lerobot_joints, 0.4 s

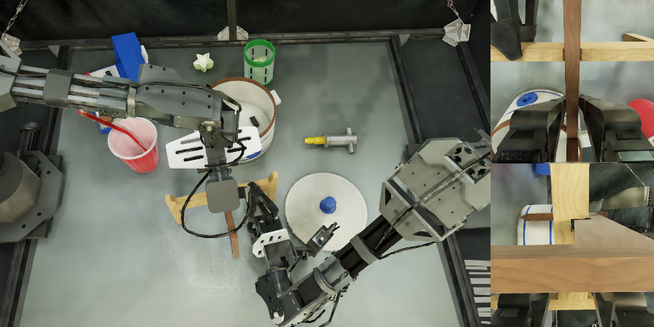R joints 33 46 0 -74 106 -129, -43 -34 105, 98 19 0, 1 -2 100, 34. L joints -4 19 -6 6 79 76, 4 31 128, 8 2 -100, -19 98 0, 12. Camera -317 -14 778, 44 -1 -90, -3 -100 0
{"right_j1.pos": 33.4, "right_j2.pos": 46.2, "right_j3.pos": -0.3, "right_j4.pos": -73.9, "right_j5.pos": 106.1, "right_j6.pos": -129.3, "right_grip.pos": 62, "left_j1.pos": -4.4, "left_j2.pos": 19.3, "left_j3.pos": -5.9, "left_j4.pos": 5.9, "left_j5.pos": 79.3, "left_j6.pos": 76.1, "left_grip.pos": 22}

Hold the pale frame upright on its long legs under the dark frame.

{"right_j1.pos": 33.4, "right_j2.pos": 46.2, "right_j3.pos": -0.3, "right_j4.pos": -73.8, "right_j5.pos": 106.1, "right_j6.pos": -129.3, "right_grip.pos": 0, "left_j1.pos": -4.2, "left_j2.pos": 19.2, "left_j3.pos": -4.4, "left_j4.pos": 5.8, "left_j5.pos": 77.8, "left_j6.pos": 76.1, "left_grip.pos": 0}
